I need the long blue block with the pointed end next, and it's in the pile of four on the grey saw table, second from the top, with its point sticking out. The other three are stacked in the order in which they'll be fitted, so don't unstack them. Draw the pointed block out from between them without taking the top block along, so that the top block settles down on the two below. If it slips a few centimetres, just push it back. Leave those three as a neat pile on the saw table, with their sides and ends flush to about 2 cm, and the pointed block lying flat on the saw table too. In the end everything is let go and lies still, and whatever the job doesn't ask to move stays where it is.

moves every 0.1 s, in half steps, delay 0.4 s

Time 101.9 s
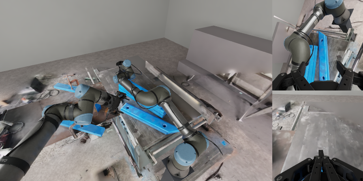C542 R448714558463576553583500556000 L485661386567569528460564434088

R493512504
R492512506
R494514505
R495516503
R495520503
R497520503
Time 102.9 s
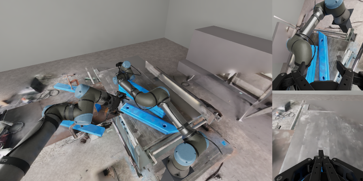C542 R447718559463576553583500556000 L485661386567569528460564434088

R503502497
R506496495
R506490493
R508490494
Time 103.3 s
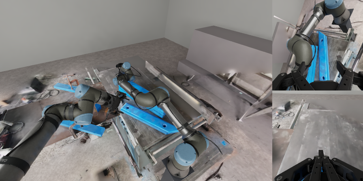C542 R447721559463576553583500556000 L485661386567569528460564434088

R507492496
R507494496
R508494494
R507494491
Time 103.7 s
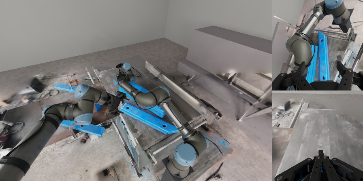C542 R447722558463576553583500556000 L485661386567569528460564434088

R507494490
R505496489
R505496489
R503496488
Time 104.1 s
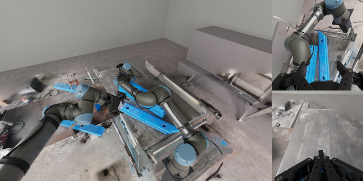C542 R448721557463576553583500557000 L485661386567569528460564434088

R503496488
R504496487
R505496489
R505496489
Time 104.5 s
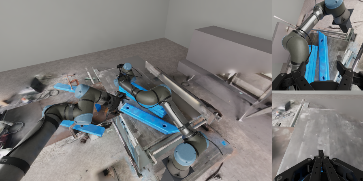C542 R449721556463576553583500556000 L485661386567569528460564434088

R505496489
R503496488
R504496487
R503498488
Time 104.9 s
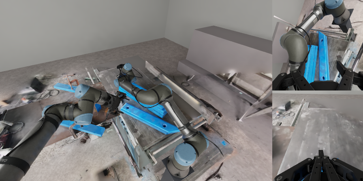C542 R450721554463576553583500556000 L485661386567569528460564434088

R504498487
R503498488
R504498487
R503498488
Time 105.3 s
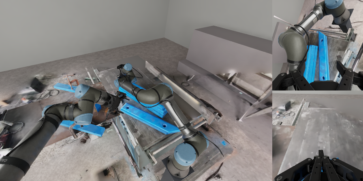C542 R451720552463576553583500556000 L485661386567569528460564434088

R506498487
R505498489
R506498487
R503498488
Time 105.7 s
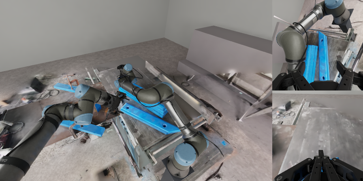C542 R451720550463576553583500556000 L485661386567569528460564434088

R504496487
R503498488
R504498487
R503498488
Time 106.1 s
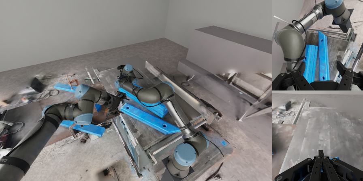C542 R452720548463576553583500556000 L485661386567569528460564434088

R503498490
R501496496
R500494500
R497488503
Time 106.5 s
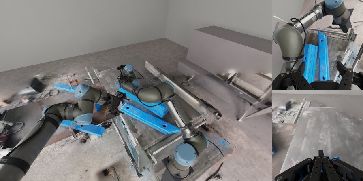C542 R452720546463576553583500556000 L485661386567569528460564434088

R494480505
R495478503
R498480499
R500486500
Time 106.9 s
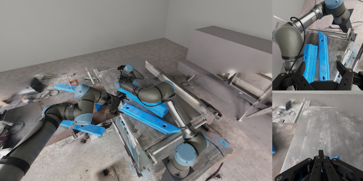C542 R453720545463576553583500556000 L485661386567569528460564434088

R500486500
R499490502
R500492500
R500492500
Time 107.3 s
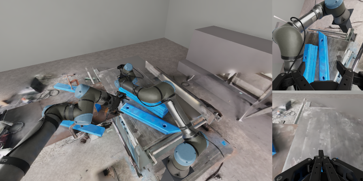C542 R452717546463576553583500556000 L485661386567569528460564434088

R500494500
R500496500
hold
hold
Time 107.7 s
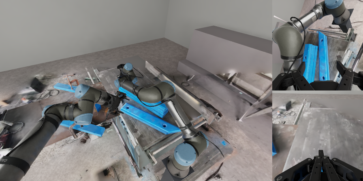C542 R452716546463576553583500556000 L485661386567569528460564434088

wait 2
R503478497
R508456494
R533438487497494495514
R552436484494488492511
R574432482489482488523
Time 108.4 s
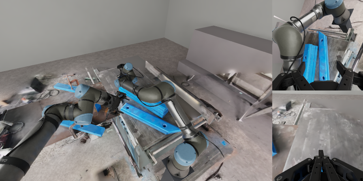C542 R452715546463576553583500556000 L485661386567569528460564434088

R578432481487480488511
R580428481487478486524
R580428481489478487513
R580426481489480487525
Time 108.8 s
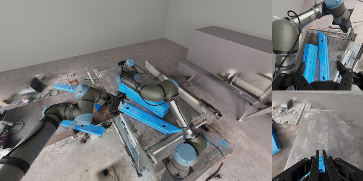C542 R458704543463579550580499560012 L485661386567569528460564434088

R582428482489480488514
R580428481487480488525
R580428481487478488513
R581428480487478486525
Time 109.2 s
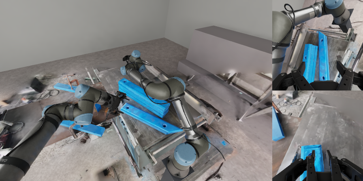C542 R473692539465585538571498571036 L485661386567569528460564434088

R580436481487478486514
R580436481487480486525
R578440483489482488513
R551464490492488491512
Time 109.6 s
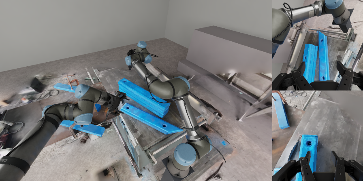C542 R488677536467591527560498580061 L485661386567569528460564434088

R522492496495494496500
R502508501
R501508502
R501504502
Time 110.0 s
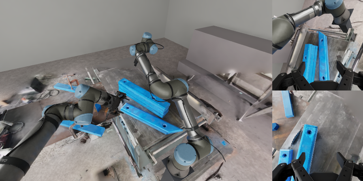C542 R502665532472595517550499587087 L485661386567569528460564434088

R501506502
R501506502
R501504502
hold
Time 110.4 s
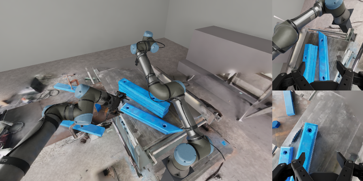C542 R503664532473595515548500588087 L485661386567569528460564434088

hold
hold
hold
hold
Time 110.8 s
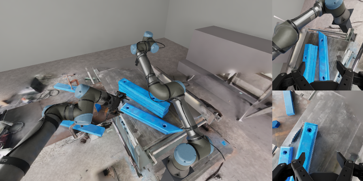C542 R503665532473595515548500587087 L485661386567569528460564434088

hold
hold
hold
hold
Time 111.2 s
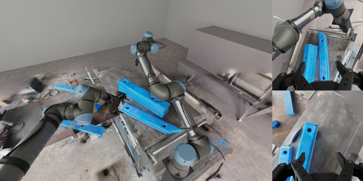C542 R503665532473595515548500587087 L485661386567569528460564434088

hold
hold
hold
hold
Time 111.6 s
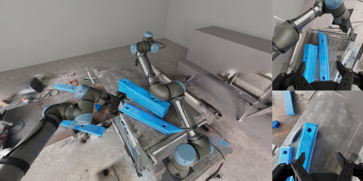C542 R503665532473595515548500587087 L485661386567569528460564434088

done
